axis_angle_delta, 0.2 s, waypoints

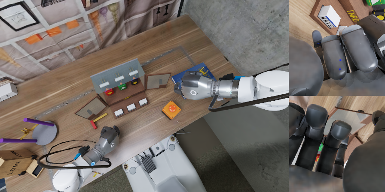R 482 -262 253, 65 -36 -67, -48 -88 -1, 42, tips -53 -133 240, -50 -187 240, -11 -127 172, 11 -127 167, 23 -134 139. L 493 150 69, 81 8 -57, 10 -100 -1, 55, tips -79 133 221, -79 203 221, -32 148 128, -13 151 125, 2 166 111. Camera 351 12 776, 29 -16 -94, -47 -88 0

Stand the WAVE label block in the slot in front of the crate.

right position: 0.0 0.0 0.1; rotation: -0.31 -0.11 -0.94 0.9; gripper: 4.4; thumb: 0.0 0.0 0.0; index: 0.0 0.1 0.0
left position: 1.5 -3.4 0.2; rotation: -0.07 0.00 -1.00 0.8; gripper: 5.4; thumb: 0.0 0.0 0.0; index: 0.0 0.1 0.0
